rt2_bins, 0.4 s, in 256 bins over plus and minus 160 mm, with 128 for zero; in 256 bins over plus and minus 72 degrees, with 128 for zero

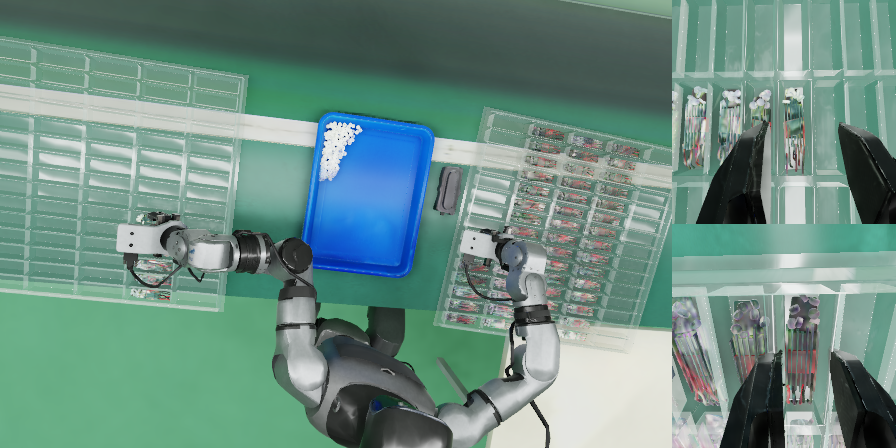R 318 -180 26, -3 8 -100, 98 20 -1, 25. L 97 478 97, -17 60 -78, 97 26 -1, 37. Camera 341 302 991, -12 -17 -98, 39 -91 11

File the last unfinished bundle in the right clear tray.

0 128 128 133 128 129 128 178 128 128 128 128 128 128 134
